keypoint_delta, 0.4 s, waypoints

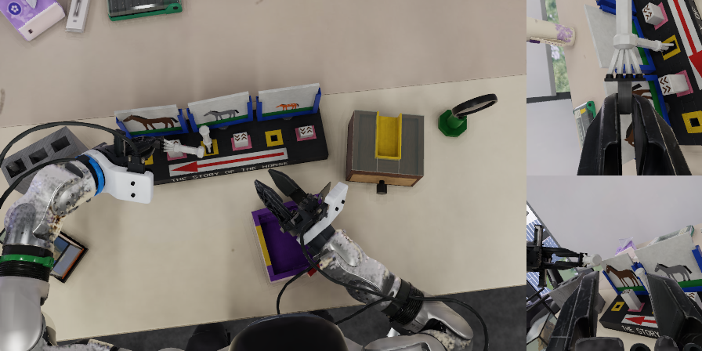R 6 779 219, -68 -17 71, 54 53 65, 34. L -176 773 274, 57 57 59, -13 77 -62, 9. Camera 958, 0 96 28, 100 0 0

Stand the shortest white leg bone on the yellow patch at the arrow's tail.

R500500500498498497503502503 L534546495551436497536453489
